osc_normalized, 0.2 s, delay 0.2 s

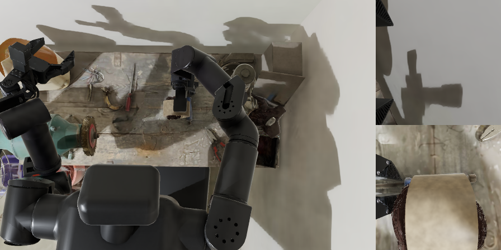R 426 -107 19, -8 -12 -99, -5 99 -12, 20. L 489 322 286, 80 -25 -55, -30 -95 0, 103. Camera 176 -125 1352, 9 0 -100, 11 -99 1

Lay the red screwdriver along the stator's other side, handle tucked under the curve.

[0.011, 0.068, 0.088, 0.032, -0.029, 0.013, 0.57, 0.000, 0.000, 0.000, 0.000, 0.000, 0.000, -1.00]
